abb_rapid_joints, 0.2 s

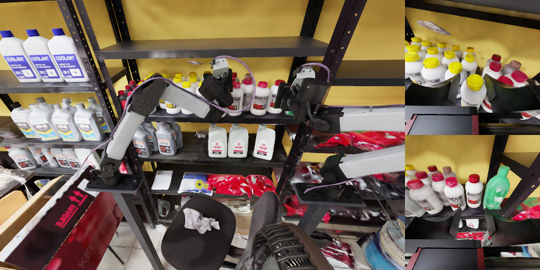R joints 50 48 25 25 52 -1, 277 -279 134, 100 -4 2, -4 -100 -1, 62. L joints -66 128 92 81 -75 36, 362 9 166, 96 23 18, 21 -97 13, 64. Camera -416 -8 443, 80 9 -59, 9 -100 -3
T_ROB_R: MoveAbsJ [50.2,47.7,25.2,24.7,52.3,-1.1], vmax, fine, tool0;
T_ROB_R: g_MoveTo 61.6;
T_ROB_L: MoveAbsJ [-65.8,128.1,91.9,81.0,-75.0,36.3], vmax, fine, tool0;
T_ROB_L: g_MoveTo 63.8;

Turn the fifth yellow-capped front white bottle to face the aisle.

T_ROB_R: g_MoveTo 62.7;
T_ROB_L: MoveAbsJ [-65.8,129.5,90.7,77.6,-71.1,36.6], vmax, fine, tool0;
T_ROB_L: g_MoveTo 63.6;
